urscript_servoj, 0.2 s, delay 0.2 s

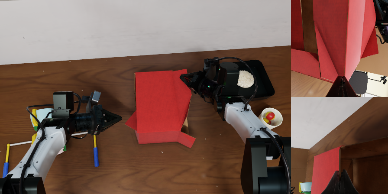R joints -2 113 74 8 -42 46, 527 -164 166, 67 63 -38, 1 -52 -85, 3. L joints -4 103 66 -21 64 -32, 384 79 164, 19 -91 -38, 2 -38 92, 0. Camera 69 3 896, 47 -3 -88, -8 -100 -1
servoj([-0.0308, 1.9701, 1.2892, 0.1381, -0.7328, 0.7998]) # right
rq_move(248) # right
servoj([-0.0758, 1.8033, 1.1544, -0.3697, 1.1230, -0.5619]) # left
rq_move(255) # left

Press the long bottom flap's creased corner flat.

servoj([-0.0308, 1.9701, 1.2892, 0.1380, -0.7350, 0.7988]) # right
rq_move(255) # right
servoj([-0.1207, 1.8095, 1.1326, -0.2737, 1.1037, -0.6919]) # left
